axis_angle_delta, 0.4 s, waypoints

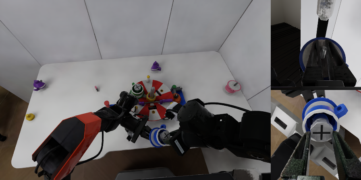R 161 -57 216, 19 44 -88, 58 -77 -26, 29. L 176 -24 150, -59 -80 -9, 81 -58 -12, 8. Camera 73 61 688, 51 -5 -86, -9 -100 0

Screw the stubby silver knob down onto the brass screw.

right position: 0.0 0.2 -0.2; rotation: 0.18 0.44 -0.88 40.5; gripper: 1.5
left position: 0.0 0.0 0.0; rotation: 0.81 0.57 0.13 0.2; gripper: 0.0
